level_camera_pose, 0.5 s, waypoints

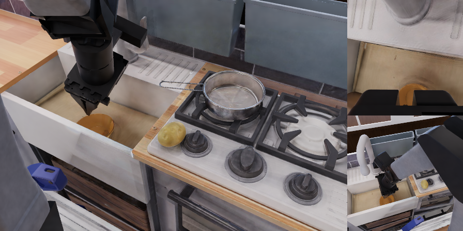R -174 390 412, -19 89 42, 89 34 -31, 0. Camera 351, -2 70 71, 100 3 0
R457597353481589542589534469000

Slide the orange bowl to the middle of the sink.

R457601350480590538589533468000
